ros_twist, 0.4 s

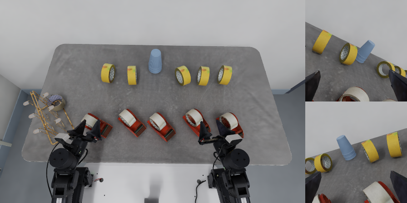R 225 -250 212, 95 28 -11, 21 -89 -40, 88. L 221 253 216, 96 -27 -9, -18 -82 54, 88. Camera 0 1 907, 42 -1 -91, 1 -100 1

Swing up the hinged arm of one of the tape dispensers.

right_twist: {linear: {x: 0.002, y: 0.104, z: -0.024}, angular: {x: -0.21, y: 0.12, z: 0.20}}
right_gripper: {position: 0.088}
left_twist: {linear: {x: 0.001, y: 0.038, z: -0.045}, angular: {x: 0.52, y: 0.10, z: -0.11}}
left_gripper: {position: 0.070}
